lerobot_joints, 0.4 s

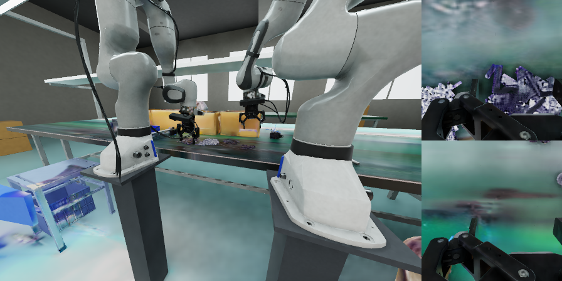R joints -7 8 29 -141 -18 144 38, 435 -134 83, 0 -12 -99, -1 99 -12, 88. L joints -7 1 -2 -172 44 171 -47, 271 229 5, 2 11 -99, 9 99 11, 87. Camera -377 -154 225, 91 32 -27, 34 -94 0
{"right_j1.pos": -6.8, "right_j2.pos": 8.4, "right_j3.pos": 29.4, "right_j4.pos": -140.9, "right_j5.pos": -18.0, "right_j6.pos": 144.0, "right_j7.pos": 38.3, "right_grip.pos": 100, "left_j1.pos": -7.4, "left_j2.pos": 1.1, "left_j3.pos": -2.2, "left_j4.pos": -172.2, "left_j5.pos": 43.7, "left_j6.pos": 170.5, "left_j7.pos": -46.6, "left_grip.pos": 99}

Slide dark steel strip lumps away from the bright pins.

{"right_j1.pos": -3.3, "right_j2.pos": 10.7, "right_j3.pos": 29.6, "right_j4.pos": -141.3, "right_j5.pos": -20.5, "right_j6.pos": 145.5, "right_j7.pos": 44.3, "right_grip.pos": 100, "left_j1.pos": -7.4, "left_j2.pos": 0.4, "left_j3.pos": -2.8, "left_j4.pos": -172.5, "left_j5.pos": 39.4, "left_j6.pos": 169.7, "left_j7.pos": -43.2, "left_grip.pos": 99}
